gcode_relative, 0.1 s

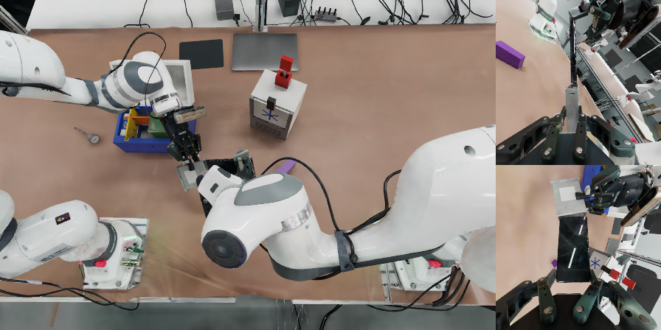R 186 43 279, 59 -10 -80, 80 17 57, 72. L 232 223 188, -80 -36 -48, -60 45 66, 25. Camera -16 32 933, 31 2 -95, 0 -100 -2

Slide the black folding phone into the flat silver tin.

T1 G91 G1 X3.0 Y2.8 Z0.4 A-0.8 B0.6 C1.1 S31.4
T2 G91 G1 X0.0 Y0.0 Z0.0 A0.0 B0.0 C0.0 S0.0
